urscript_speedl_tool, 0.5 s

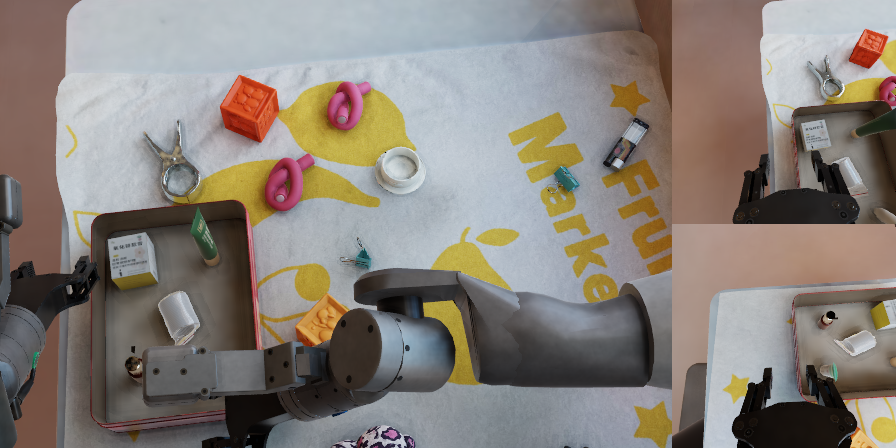R -118 750 105, -63 77 -7, -11 1 99, 41. L -285 736 251, -8 75 66, 99 0 11, 51. Camera 879, 0 93 38, 100 0 0

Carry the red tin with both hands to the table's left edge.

speedl(in_tool([0.017, -0.015, -0.022, 0.00, -0.02, 0.00]), a=5) # right
rq_move(58) # right
speedl(in_tool([0.004, -0.001, -0.005, -0.01, 0.00, -0.01]), a=5) # left
rq_move(58) # left
